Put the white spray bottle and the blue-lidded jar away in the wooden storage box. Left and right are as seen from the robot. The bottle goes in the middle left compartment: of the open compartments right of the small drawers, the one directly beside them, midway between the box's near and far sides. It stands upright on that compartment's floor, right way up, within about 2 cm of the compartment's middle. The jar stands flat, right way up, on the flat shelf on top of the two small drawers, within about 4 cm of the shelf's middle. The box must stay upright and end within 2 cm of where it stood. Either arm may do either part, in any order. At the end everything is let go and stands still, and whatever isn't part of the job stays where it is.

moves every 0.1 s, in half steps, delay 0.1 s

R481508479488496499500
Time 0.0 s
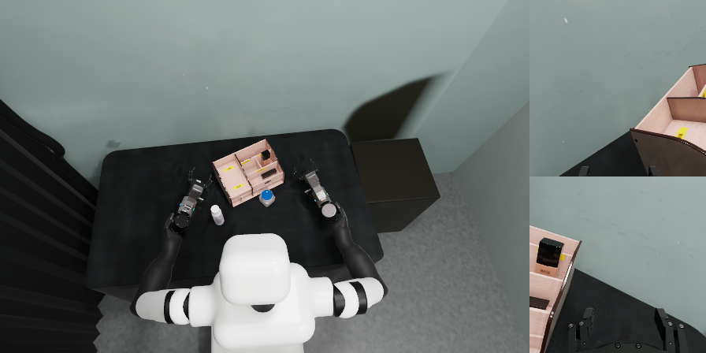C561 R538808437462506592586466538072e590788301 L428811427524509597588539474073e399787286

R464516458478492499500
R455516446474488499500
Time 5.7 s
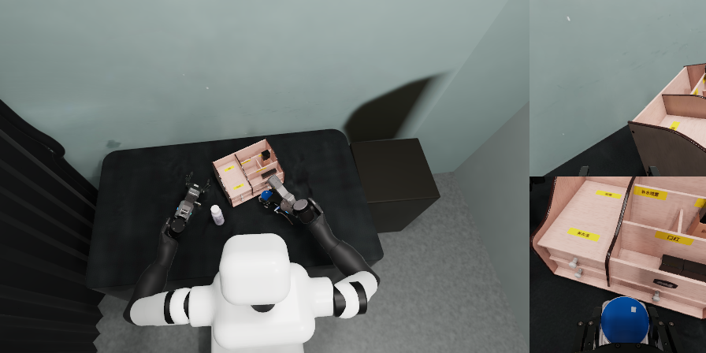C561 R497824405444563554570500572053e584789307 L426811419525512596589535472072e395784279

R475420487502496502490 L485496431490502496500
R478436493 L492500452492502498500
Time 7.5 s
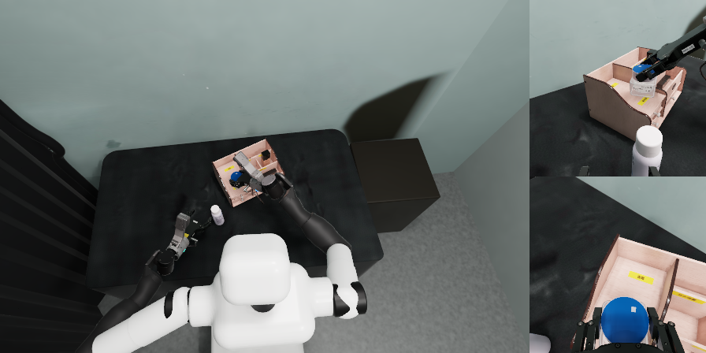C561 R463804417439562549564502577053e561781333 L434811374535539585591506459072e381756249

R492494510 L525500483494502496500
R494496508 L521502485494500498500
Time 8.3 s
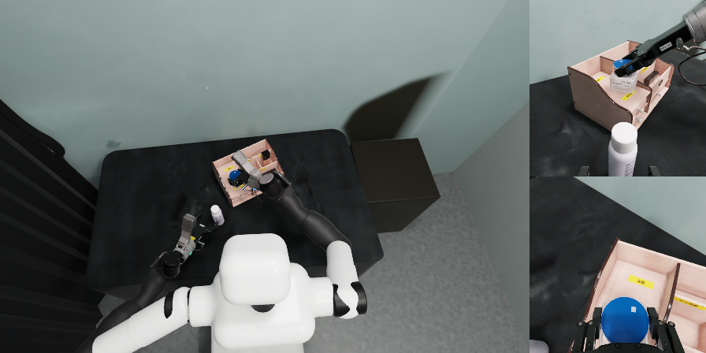C561 R462804419440562550564501577053e561780335 L441811370537543582591501458072e381756249

R496492500e508490508 L506498498
R504498504
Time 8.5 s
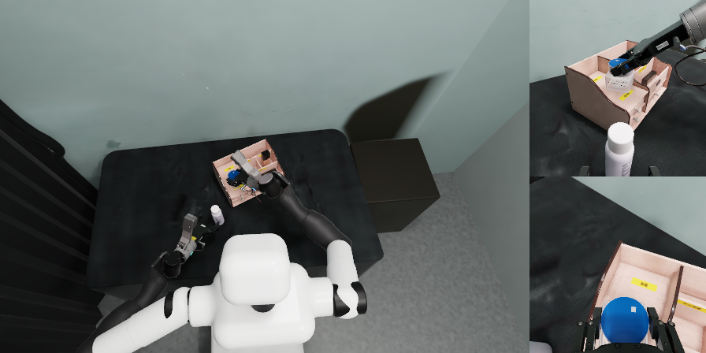C561 R461803419439562550564501577053e561779335 L442811370538543582591501458072e381756249

hold
hold
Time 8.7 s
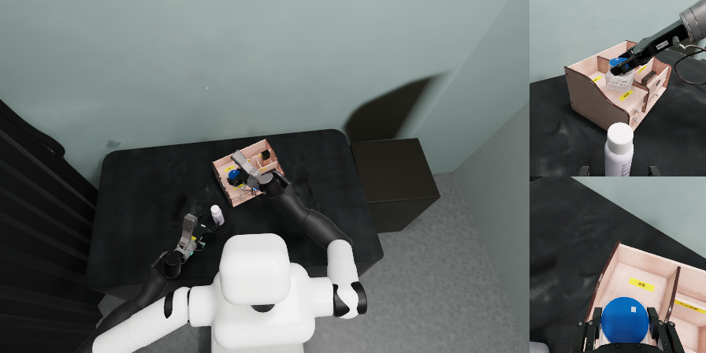C561 R462803419439562550564500577053e561779335 L442811370538543582591501458072e381756249

hold
hold
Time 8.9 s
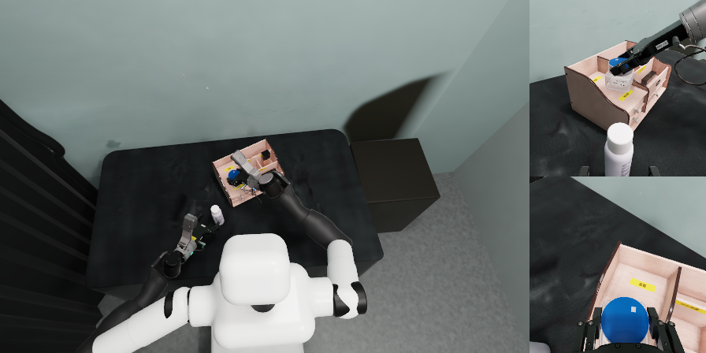C561 R461803419439562550564501577053e561779335 L442811370538543582591501458072e381756249

hold
hold
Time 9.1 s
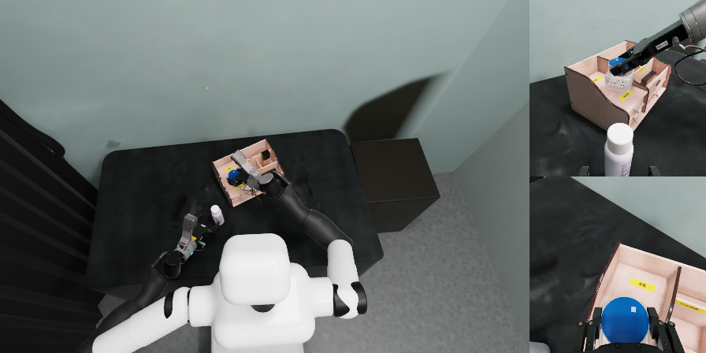C561 R461803419439562550564501577053e561779335 L442811370538543582591501458072e381756249

hold
R496510508 L509512518
R491516514 L516520533
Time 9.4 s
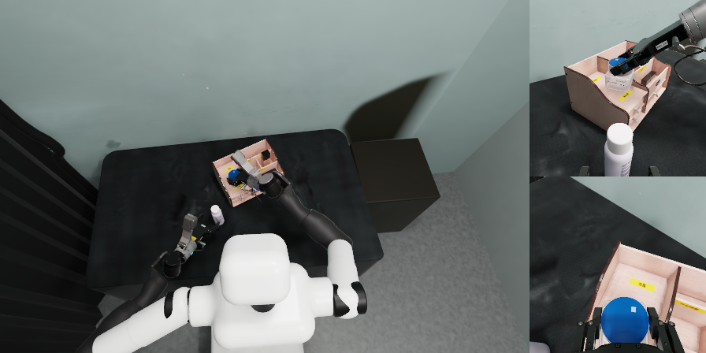C561 R462803419439561550564501577053e561779335 L442812371538543582591501458072e381757250

R489518511 L514518539
R488512509 L512512533
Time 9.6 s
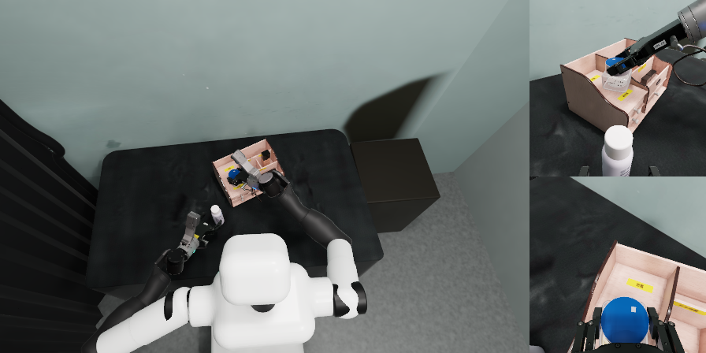C561 R461806421439562550564501577053e560778336 L444814375538543582591501458072e382762253

R490512508 L509510526
R490508506 L507510520
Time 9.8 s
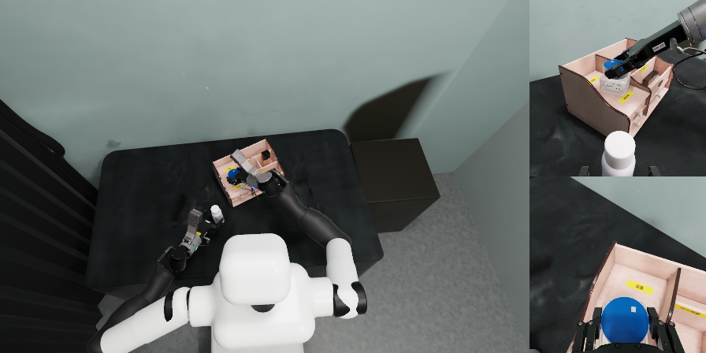C561 R461807422439562550564501577053e560778336 L445815377538543582591501458072e383765254

R494508502 L505508516
R494506500 L505508514
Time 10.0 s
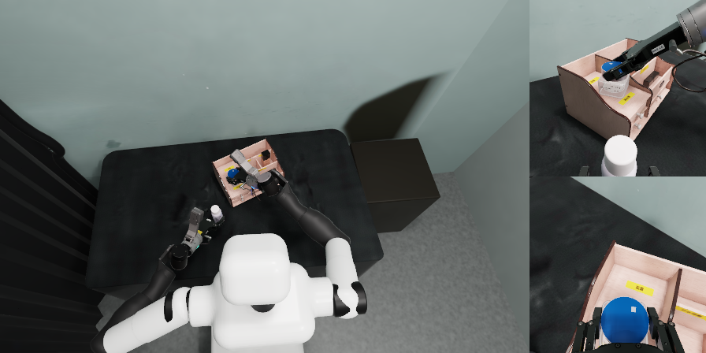C561 R460808423439562550564501577053e559778337 L446816378538543582591501458072e384767256

R494508500 L505506514
R494510498 L505508512
